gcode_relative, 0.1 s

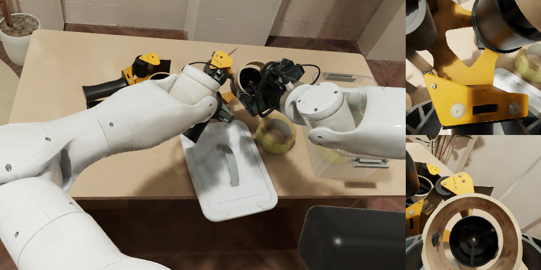R 557 -18 265, 79 30 -53, 57 -68 46, 83. L 557 61 151, 57 -33 -76, -54 -84 -4, 46. Camera -33 203 853, 57 -14 -81, 0 -99 17

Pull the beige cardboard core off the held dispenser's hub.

T1 G91 G1 X-0.1 Y0.3 Z-0.8 A0.0 B0.0 C0.2 S42.0
T2 G91 G1 X0.0 Y0.0 Z0.0 A0.0 B0.0 C0.0 S0.8
